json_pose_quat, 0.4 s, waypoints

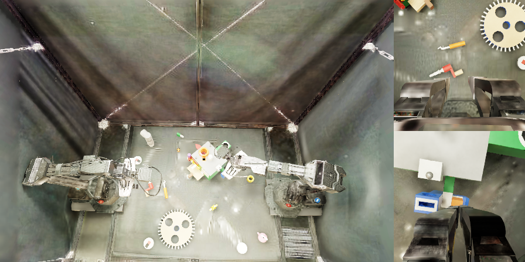R 127 -174 118, 18 15 -97, 79 -62 5, 0. L 2 254 275, 0 -29 -96, -100 0 0, 24. Camera -223 0 1250, 44 0 -90, 2 -100 1
{"right": {"position": [0.127, -0.174, 0.118], "rotation": [0.028, -0.892, -0.437, -0.112], "gripper": 0.000}, "left": {"position": [0.002, 0.254, 0.275], "rotation": [0.104, 0.701, -0.698, 0.103], "gripper": 0.024}}

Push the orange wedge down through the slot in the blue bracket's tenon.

{"right": {"position": [0.128, -0.172, 0.113], "rotation": [0.003, -0.931, -0.366, -0.002]}, "left": {"rotation": [0.105, 0.701, -0.698, 0.104]}}
